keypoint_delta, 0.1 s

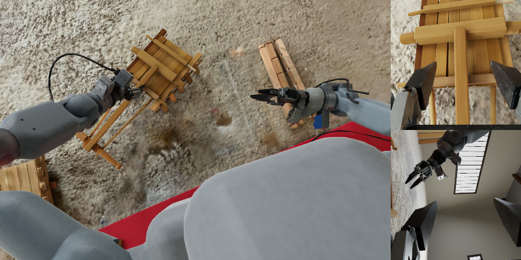R 188 864 278, -98 -19 4, 18 -98 -9, 66. L -206 1001 377, 38 71 59, 78 10 -62, 61. Camera 1191, 0 98 19, 100 0 0

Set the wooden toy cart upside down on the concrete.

done
